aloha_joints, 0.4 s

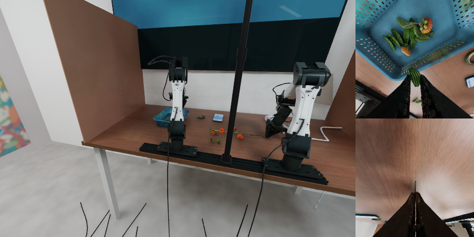R joints -9 109 63 -50 -18 74, 302 -245 21, -4 31 -95, -99 -11 1, 1. L joints 12 114 96 -74 0 -42, 363 330 125, -2 0 -100, 80 -60 -1, 20. Camera -597 77 459, 89 25 -38, 27 -96 0
[0.211, 1.992, 1.677, -1.283, -0.006, -0.725, 0.22, -0.153, 1.903, 1.104, -0.867, -0.313, 1.286, 0.01]

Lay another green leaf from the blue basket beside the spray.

[0.001, 1.788, 1.399, -1.214, -0.005, -0.711, 0.18, -0.153, 1.903, 1.104, -0.867, -0.313, 1.286, 0.00]
